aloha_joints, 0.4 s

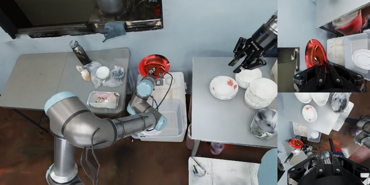R joints 79 -83 62 -53 -62 -123, 491 -233 470, -17 51 -85, -95 -31 0, 32. L joints 50 -57 105 -177 -63 -121, 714 122 115, 72 -3 -69, -69 -1 -72, 4. Camera -7 -6 1072, 53 18 -83, 9 -98 -16
[0.865, -1.000, 1.833, -3.094, -1.107, -2.105, 0.05, 1.382, -1.441, 1.082, -0.921, -1.086, -2.148, 0.36]

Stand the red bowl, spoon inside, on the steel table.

[0.594, -1.025, 1.913, -3.149, -1.102, -2.121, 0.00, 1.382, -1.441, 1.082, -0.921, -1.086, -2.148, 0.36]
